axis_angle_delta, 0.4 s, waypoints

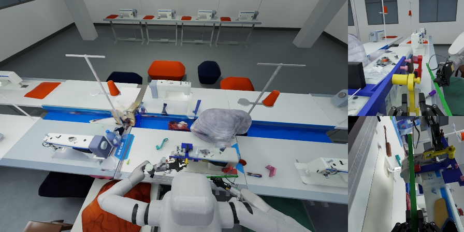R 226 -214 136, 55 83 -10, 24 -4 97, 10. L 305 -1 220, 10 -99 7, -100 -10 1, 18. Camera -42 72 1210, 64 0 -77, -1 -100 -1

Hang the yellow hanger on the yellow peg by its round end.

right position: 0.0 0.0 0.0; gripper: 0.0
left position: -0.1 2.3 -0.1; rotation: 0.12 -0.56 0.82 0.2; gripper: 1.9
